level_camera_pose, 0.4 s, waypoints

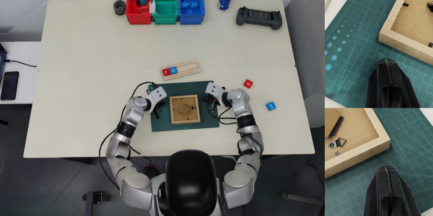R 165 982 356, -68 70 21, 35 5 94, 0. L -11 985 342, 63 71 31, 48 -5 -88, 0. Camera 1006, -1 95 31, 100 2 0
R541746339432570521535505594000 L497746335563571531548495412000

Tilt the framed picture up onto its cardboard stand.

R537747338433570522536505593000 L502747336563571532550495414000
